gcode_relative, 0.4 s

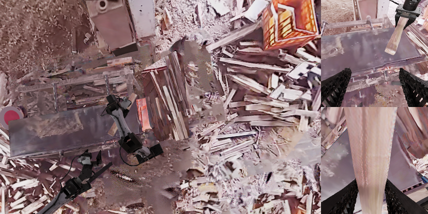R 373 -276 301, -3 0 -100, -82 -57 2, 46. L 200 -3 410, 70 -41 -58, -49 -87 2, 88. Camera 160 -487 1497, 11 -5 -99, -44 -90 0

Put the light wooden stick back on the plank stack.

T1 G91 G1 X-8.3 Y-58.5 Z2.7 A-0.4 B0.0 C-11.2 S1.3
T2 G91 G1 X-0.4 Y0.2 Z0.7 A0.0 B0.1 C0.1 S88.4
